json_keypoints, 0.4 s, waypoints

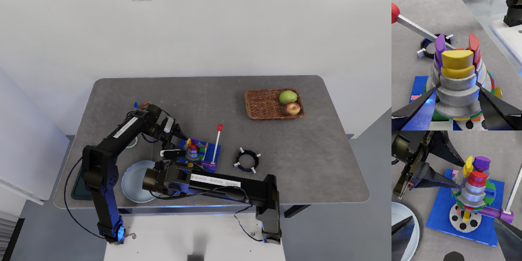R 205 36 252, 72 -1 -70, -1 -100 1, 84. L 321 29 176, -22 -84 -49, -96 27 -2, 44. Camera -121 -34 986, 53 2 -85, -1 -100 -3
{"right": {"points": [118.4, 38.0, 335.1, 205.2, 88.0, 251.1, 204.1, -15.6, 252.2]}, "left": {"points": [347.2, 129.9, 234.8, 289.6, 37.5, 174.8, 351.6, 20.4, 176.2]}}

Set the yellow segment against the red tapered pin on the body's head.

{"right": {"points": [118.5, 38.1, 335.0, 205.3, 88.6, 251.0, 204.2, -16.3, 252.1]}, "left": {"points": [345.5, 129.3, 233.9, 308.7, 31.1, 174.6, 328.0, 25.8, 174.9]}}
